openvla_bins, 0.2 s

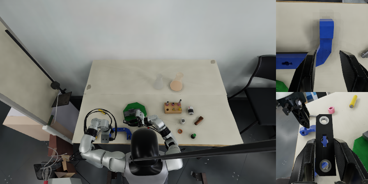R -53 211 1006, -95 17 26, 11 -61 78, 24. L -201 283 1025, -2 52 85, -100 -3 -1, 31. Camera 1053, -3 -53 -85

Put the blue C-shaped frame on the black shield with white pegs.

128 128 128 128 128 128 0 129 117 110 128 128 128 100
